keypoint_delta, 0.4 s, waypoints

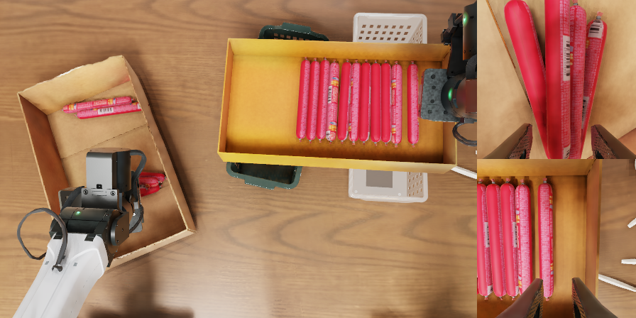R 240 677 239, 2 94 33, 100 1 -7, 21. L -279 815 123, -20 92 34, -7 -36 93, 40. Camera 875, -9 97 22, 100 9 0

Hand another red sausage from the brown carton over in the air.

R500500500505500500496500500 L502515507502504498505503489
